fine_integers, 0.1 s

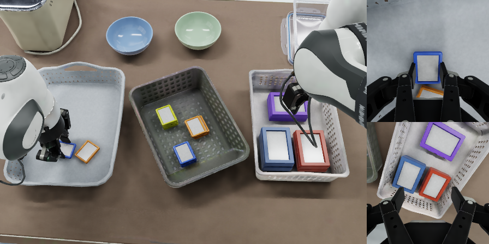R 453 -238 170, 0 -1 -100, 47 -88 0, 77. L 375 340 15, 2 1 -100, 99 -14 1, 38. Camera 11 -2 858, 48 4 -88, 8 -100 -1
45330,-23752,16983,30419,7663,-36,7686,37519,33960,1466,23677,20597,277,3846

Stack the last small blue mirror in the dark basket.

45331,-23745,16987,30402,7661,-38,7688,37396,34048,2968,23734,20504,298,2173
